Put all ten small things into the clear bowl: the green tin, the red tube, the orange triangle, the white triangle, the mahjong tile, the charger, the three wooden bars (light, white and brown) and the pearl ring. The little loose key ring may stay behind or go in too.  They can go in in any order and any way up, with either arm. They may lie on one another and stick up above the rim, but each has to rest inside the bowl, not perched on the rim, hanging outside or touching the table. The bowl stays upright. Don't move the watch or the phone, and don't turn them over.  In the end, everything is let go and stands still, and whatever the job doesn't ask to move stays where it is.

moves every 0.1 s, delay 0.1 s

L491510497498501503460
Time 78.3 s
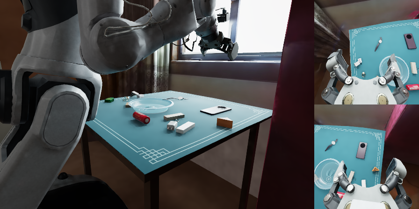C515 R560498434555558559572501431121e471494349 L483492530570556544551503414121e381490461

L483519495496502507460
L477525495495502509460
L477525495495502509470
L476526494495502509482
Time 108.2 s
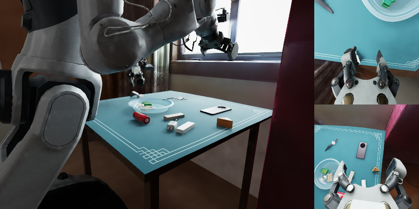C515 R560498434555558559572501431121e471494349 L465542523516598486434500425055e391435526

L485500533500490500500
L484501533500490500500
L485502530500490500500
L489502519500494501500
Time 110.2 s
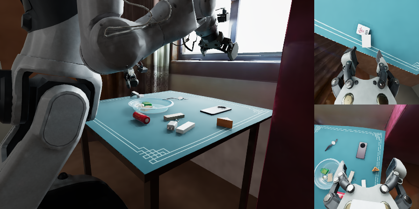C515 R560498434555558559572501431121e471494349 L455547547519598491458500409055e388437526

hold
L502512499500498500500
L504524498
L504527496
L502524498
L501518499
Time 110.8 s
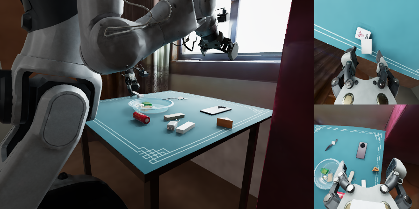C515 R560498434555558559572501431121e471494349 L457555546519598491460500409055e392441525

L500514499
L500507500500500500460
L500503500501500500460
L499501501501500501460
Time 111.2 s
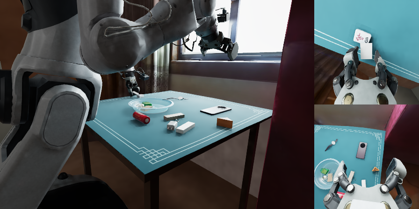C515 R560498434555558559572501431121e471494349 L458560546520598491460500408038e395444524

L499500500500500501470
L499500500500500501470
L499500500500500500470
L499486499
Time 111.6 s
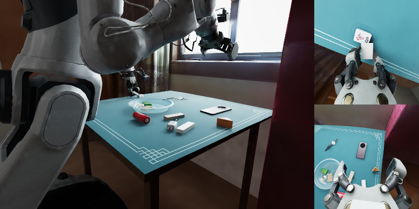C515 R560498434555558559572501431121e471494349 L458560546519598492460500408032e394443524

L499471499
L506462491500501499490
L512461480500503499490
L510476483500503499490
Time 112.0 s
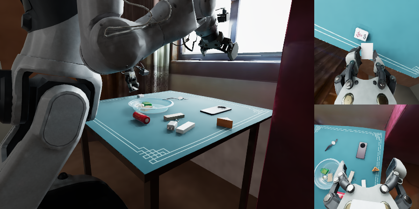C515 R560498434555558559572501431121e471494349 L458550543518598491459499409032e390439525

L505490496e494500500
L499499502e497504499
hold
hold
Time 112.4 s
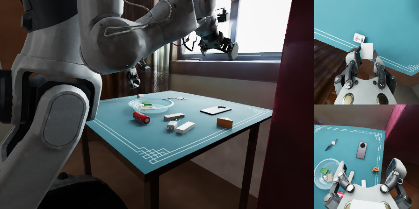C515 R560498434555558559572501431121e471494349 L460545540519598491458500409032e387437526

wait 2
L504497489500501500490
L509495477500503500490
L513494468500504500490
L514494468500503500490
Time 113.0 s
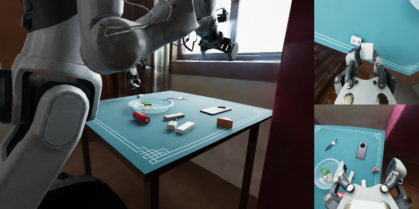C515 R560498434555558559572501431121e471494349 L461545534518598491456500410032e387437526

L515495466499503499490
L515496467499504499490
L514497467500504500490
L514498467500503500490
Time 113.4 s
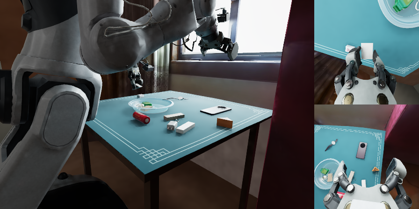C515 R560498434555558559572501431121e471494349 L466543522518598490452500412032e389438526

L513499466499503499490e507510497
L512500466499504500490e507512497
L512500466499504500490
L514499466500503499490
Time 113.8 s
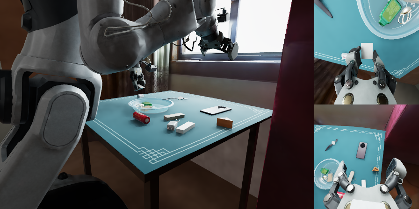C515 R560498434555558559572501431121e471494349 L471543509517598490448500414032e392441525

L513500467500503500490
L512500465499504500490
L512502466499504500490
L511504466500504500490
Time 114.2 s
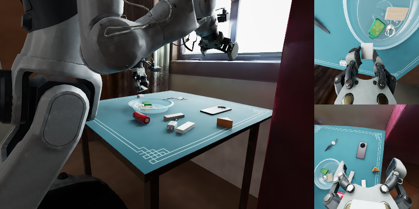C515 R560498434555558559572501431121e471494349 L476543497517598489445500416032e398444523

L511509468500503500490
L510513469499503500490e515518490
L505519481e510518490
L503521490500501500490
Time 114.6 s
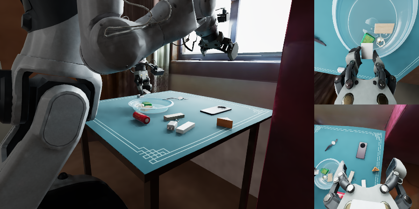C515 R560498434555558559572501431121e471494349 L480547485517598488441500419032e404449520

L501517498
L499513498
L499508499500500501514
L499504499500500501512
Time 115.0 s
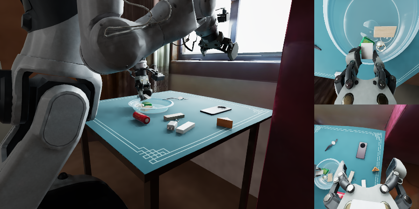C515 R560498434555558559572501431121e471494349 L480553484517598488441501419032e406453518

L500501499499500500510
hold
hold
hold
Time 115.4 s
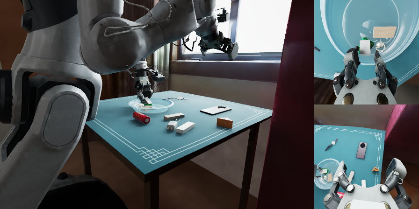C515 R560498434555558559572501431121e471494349 L480553483517598488441500419042e406453518

hold
L500488500
L500476500
L501468511501502500500
L499468522502503501500
L500480518
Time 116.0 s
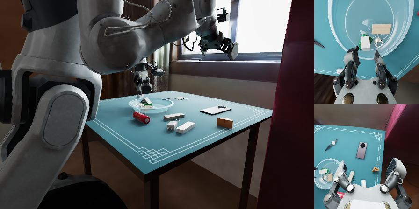C515 R560498434555558559572501431121e471494349 L479545485515598487440499420042e404450520

L503491506e496499501
L501498499e498504499
hold
hold
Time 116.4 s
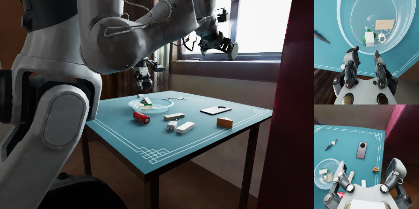C515 R560498434555558559572501431121e471494349 L479541489515598488439500421042e402448521

hold
hold
L497497513501501501522
L494495526502502502522
L494494538503501502514
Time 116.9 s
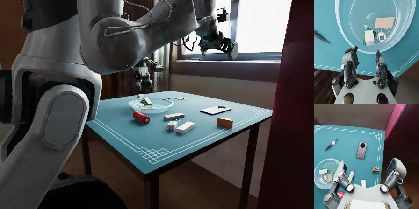C515 R560498434555558559572501431121e471494349 L478541491513598488438499422056e402447522

L495495538502501502500
L495496538502501502500
L495496538503502502500
L494497539503502501500
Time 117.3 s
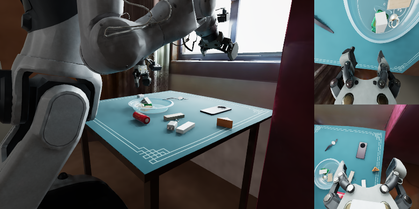C515 R560498434555558559572501431121e471494349 L475539505509599491435499424064e399444523

L494498539502502501500e494498501
L493499539502501502500e496500500
L494500537502501502500
L493501537503502502500
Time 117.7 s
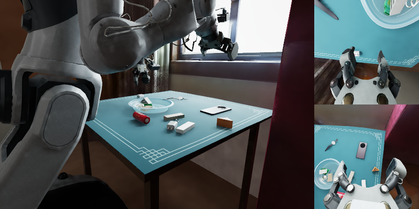C515 R560498434555558559572501431121e471494349 L473539520506600493432499427064e398442524

L494500538503502502500
L493502537503501502500
L494504534503501502500
L497503521
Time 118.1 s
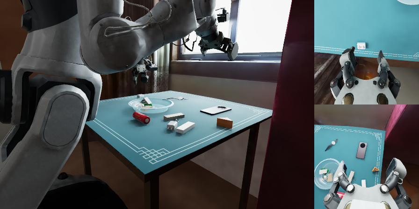C515 R560498434555558559572501431121e471494349 L469540535503600497430500429064e398441524

L499507515501501501500
L499511513
L498512512501501501500e512498499
L497510509e511495500
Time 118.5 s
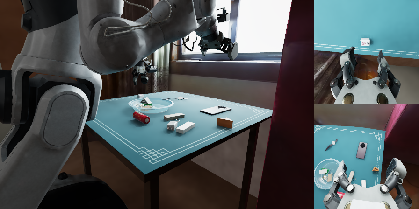C515 R560498434555558559572501431121e471494349 L469543541502600498429500430064e401442524

L500508507502501501500
L501507504
L502508499
L500508500500501501500
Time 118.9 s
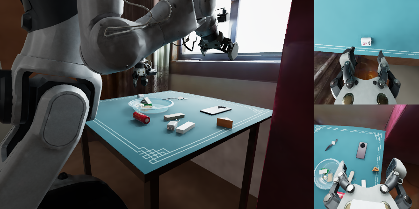C515 R560498434555558559572501431121e471494349 L468546543501600500428501430064e404442524

L500506500e508496500
L500506499e508495500
L501505502
L501503501
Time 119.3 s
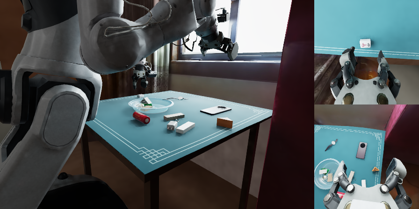C515 R560498434555558559572501431121e471494349 L468549543500600499428500431064e406441523

hold
hold
hold
L501513501501497500500
L501524502501494500500
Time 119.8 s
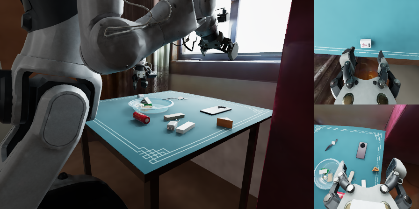C515 R560498434555558559572501431121e471494349 L468550544500600500428500430064e407442523

L499528500500496501500
L499524500
L499517500
L499513500
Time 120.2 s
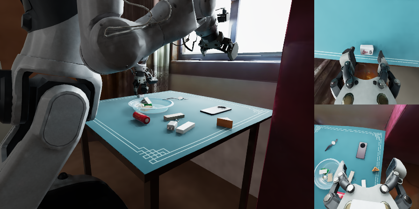C515 R560498434555558559572501431121e471494349 L469559544500600500431500427064e411447520

L499507501500499500460
L500503500500499500460
L500501500500500500460
L500501500500500500461
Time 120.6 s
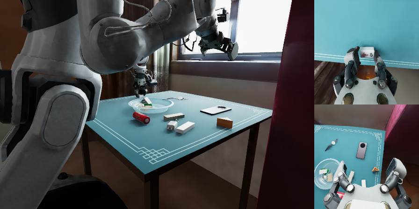C515 R560498434555558559572501431121e471494349 L468562544500600500432500427040e413449518

L500500500500500500461
L500500500500500500461
L500485500
L500470500
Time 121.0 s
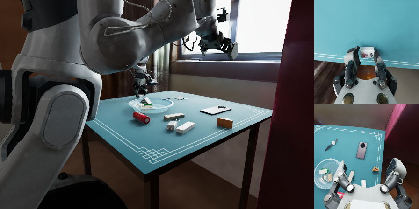C515 R560498434555558559572501431121e471494349 L468561544499600500431500427040e412448519

L506460493e485472515
L509458483500502499490e487472513
L506474486
L504490497
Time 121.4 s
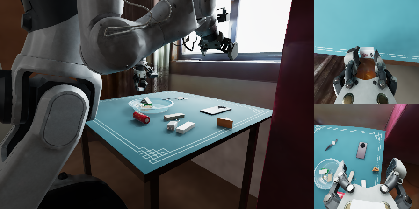C515 R560498434555558559572501431121e471494349 L469548539499600500431500428040e407440523

hold
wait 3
L504497488
L507496475
L510496465499502499490
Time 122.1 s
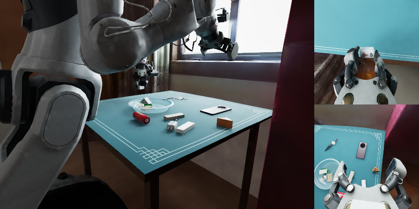C515 R560498434555558559572501431121e471494349 L470546536499600501431500428040e407439524

L511496465
L512496464499503500490
L512496463499503500490
L512496464
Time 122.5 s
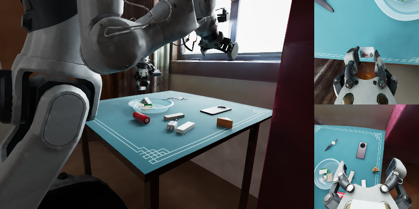C515 R560498434555558559572501431121e471494349 L474545523499600500429500429040e408439523

L511497464500502499490
L511498463
L510500462499503500490
L510500462499503500490e510512493
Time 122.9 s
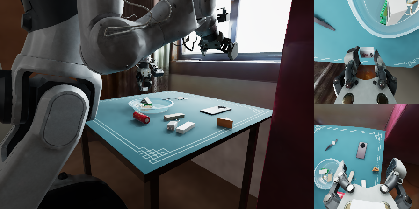C515 R560498434555558559572501431121e471494349 L478544509500600501428501431040e412440522

L510500463e510514492
L511501462499502500490
L510501462
L510500462499502500490
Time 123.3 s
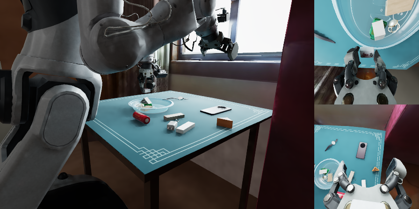C515 R560498434555558559572501431121e471494349 L482544496500600501427501432040e416444519

L510500462499503500490
L510500462
L510500462
L509501463499502500490
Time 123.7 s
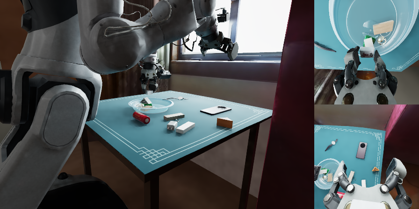C515 R560498434555558559572501431121e471494349 L486544482500600501425500434040e423447515

L509501463
L509505464500502500490
L510508464
L507517470499502500490
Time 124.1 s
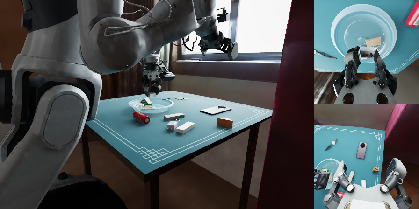C515 R560498434555558559572501431121e471494349 L490545468500600501424500435040e430451509

L505524475499502500490
L501527486
L500525493
L499520499
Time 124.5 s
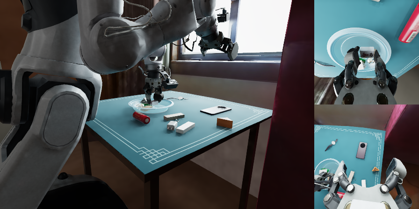C515 R560498434555558559572501431121e471494349 L492553460500600500422500437040e434455502

L498515498
L499508498500501500514
L499504499500501500512
L500501498500501500511
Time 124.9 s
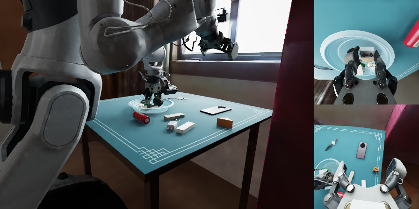C515 R560498434555558559572501431121e471494349 L491558460500600500422500437045e435458500

hold
hold
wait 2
L499491500
L499481500
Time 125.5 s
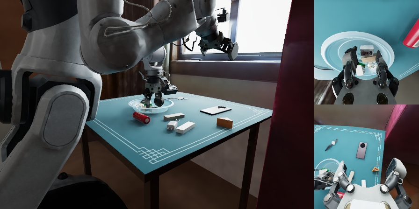C515 R560498434555558559572501431121e471494349 L491558459500600500422500438051e435457500

L502473500
L503472500
L503472500
L503472501
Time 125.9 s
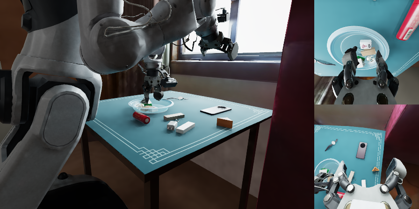C515 R560498434555558559572501431121e471494349 L491549459499600500422500438051e434454503

L503482501
L502493501
hold
hold
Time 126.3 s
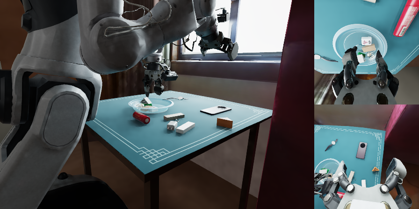C515 R560498434555558559572501431121e471494349 L491543459500600500422500438051e434451505

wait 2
R491509493497500503460 L497488506498498498540
R483518486494499506460 L492477512496497497540
R478524482492499507460 L490475522496496496540
R478524481492499507460 L489479525496496496539
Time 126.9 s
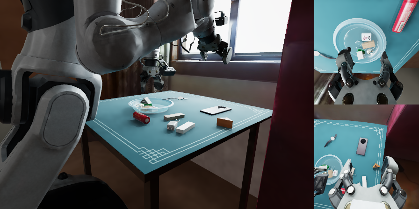C515 R555503430552564557573502432084e469494347 L489538463502600497423500436088e429449510

R476524481491498507469 L487484529496496496527
R476524481491498507484 L487486530496496496514
R477524482492499507500 L487489532496496496500
R476524482492499507500e497494480 L488490532496496496500
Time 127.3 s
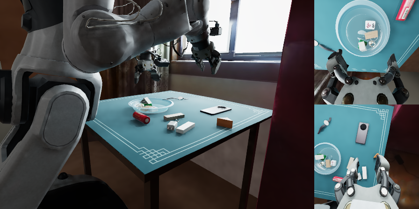C515 R546512423544575549574501433049e465492342 L483532474508599491427500432120e416444519

R476524481491499507500e500493478 L487490533496496496500
R476524481490498507500 L487490532496496495500
R476524482491498507500 L487491532496496495500
R476524482492498507500 L486491533497496496500
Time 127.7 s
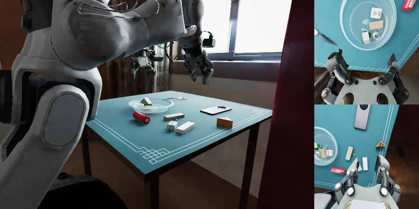C515 R537522416535585540575501434049e464490336 L478528487514598486431500428120e401439525

R477526482491498507500e501493483 L487491533497496496500
R478528482491498507500e505493482 L488490533497496496500
R481531484491498507500 L487491534497495495500
R482533486491498507500 L487491534497495495500
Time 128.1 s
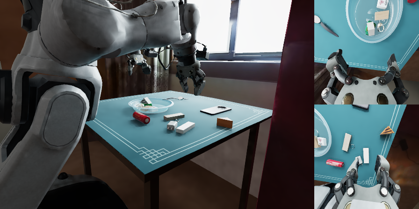C515 R528532410526592531576501435049e463488331 L473525499521596481434500425120e389435526

R489533492491499507500 L486492535497495496500
R494534497491499507500e521502503 L486492534497496496500
R500526502494499504500e524502503 L486492534497496496500
R503519501495498502500 L486492534497495496500e477497495
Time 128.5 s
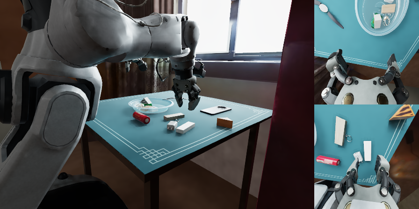C515 R524545407516597520577501436049e467489331 L468521512528593478438500421120e378431526

R503511502497499502500 L486492534497495496500e479498495
R502507502 L487494530497496496500
R501504502499500501500e514498497 L491497521499497497500
R500502501e515496494 L493497517499497498500
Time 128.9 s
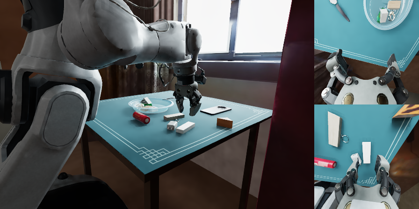C515 R524549407513598517578500437049e471489333 L463518524535591476443500418120e371429524

R503500499 L493497515498498498500
L493497516
L494498512499499499500
Re513495493 L497498507
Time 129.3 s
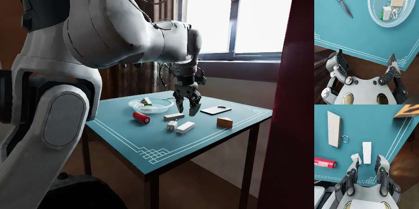C515 R525550407513598516578500437049e475488331 L461516529537589475444500417120e368428523

Re516493491 L497499507500499499500
R502500498 L497499506
L496499507500499499500
L497499507
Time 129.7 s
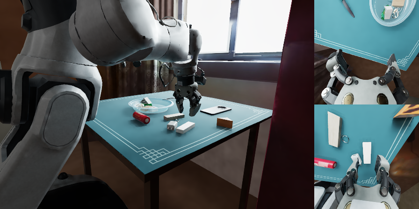C515 R525550408513598516578500437049e479486329 L460516532539589475445500416120e368428523

Re513494494 L497500506499499499500
Re516493492 L497499506
R503500498 L497500504
L499500502
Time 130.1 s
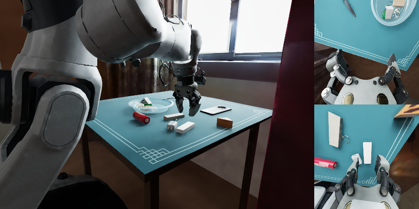C515 R525550408513598516578500437049e482485327 L459515534540588474446500416120e367428523

hold
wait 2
R501512502500500500505
R502524505500500500505
R501526505
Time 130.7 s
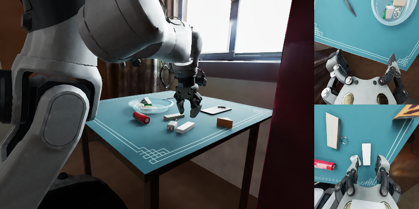C515 R526553408514598516578500437051e482485328 L459515534540588474446500416120e367428523

R501522505e506502507
R502517504e508500504
R502513502
R501506501499500500460
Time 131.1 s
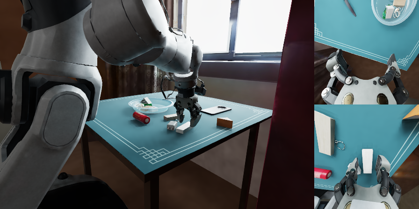C515 R526561410513598516578500437053e484486330 L459515534540588474446500416120e367428523

R500502501500500500460
R499500501500500500460
R499500500500500500471
R499500500500500500471
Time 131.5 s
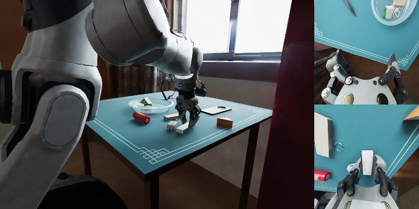C515 R527562410513598516578500437029e484486330 L459515534540588474446500416120e367428523

R499500500500500500471
R499496498
R498491496
R499478496
R500468498
